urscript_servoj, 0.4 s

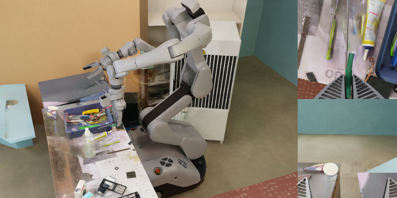R joints -82 0 0 -139 0 -59 0, 464 -230 181, 93 0 -37, 0 -100 1, 119. L joints -34 41 125 -73 -170 47 56, 411 254 96, 4 3 -100, 18 -98 -2, 10. Base. Camera 796 1661 1254, -31 -76 -56, -93 38 0
servoj([-1.4333, -0.0044, -0.0013, -2.4336, -0.0005, -1.0256, -0.0026]) # right
rq_move(2) # right
servoj([-0.5927, 0.7119, 2.1900, -1.2828, -2.9593, 0.8241, 0.9734]) # left
rq_move(234) # left
set_base([0.000, 0.000, 0.0000])

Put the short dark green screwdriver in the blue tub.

servoj([-0.5940, 0.7092, 2.1873, -1.2757, -2.9603, 0.8292, 0.9734]) # left
rq_move(255) # left
set_base([0.000, 0.000, 0.0001])
